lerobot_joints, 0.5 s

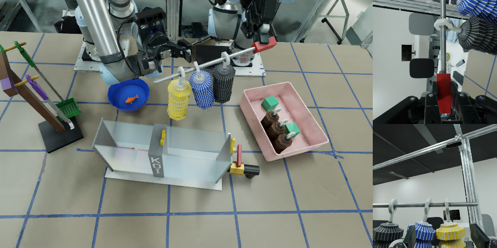R joints 116 -65 121 -256 -92 1, 495 8 434, 86 38 34, 41 -91 -4, 78. L joints -102 -67 -127 -6 104 -280, 472 210 488, 94 7 -34, -34 -10 -94, 20. Camera 874 6 796, -50 7 -87, 2 100 7
{"right_j1.pos": 116.4, "right_j2.pos": -65.4, "right_j3.pos": 121.5, "right_j4.pos": -256.3, "right_j5.pos": -92.5, "right_j6.pos": 1.1, "right_grip.pos": 89, "left_j1.pos": -101.7, "left_j2.pos": -67.4, "left_j3.pos": -127.0, "left_j4.pos": -6.0, "left_j5.pos": 104.4, "left_j6.pos": -279.8, "left_grip.pos": 23}

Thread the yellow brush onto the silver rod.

{"right_j1.pos": 116.4, "right_j2.pos": -65.4, "right_j3.pos": 121.5, "right_j4.pos": -256.3, "right_j5.pos": -92.5, "right_j6.pos": 1.1, "right_grip.pos": 90, "left_j1.pos": -85.5, "left_j2.pos": -82.0, "left_j3.pos": -123.1, "left_j4.pos": 4.2, "left_j5.pos": 71.1, "left_j6.pos": -269.7, "left_grip.pos": 1}
